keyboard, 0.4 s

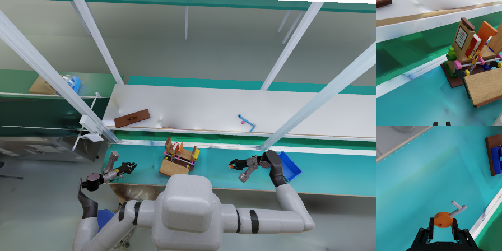R 335 1109 297, -55 83 9, -66 -49 58, 29. L -341 1033 277, 58 62 53, 76 -18 -63, 14. Camera 1196, 1 87 49, 100 -2 0

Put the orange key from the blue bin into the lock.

R> a59 r15 s16 q5 j8 x29 L> x1
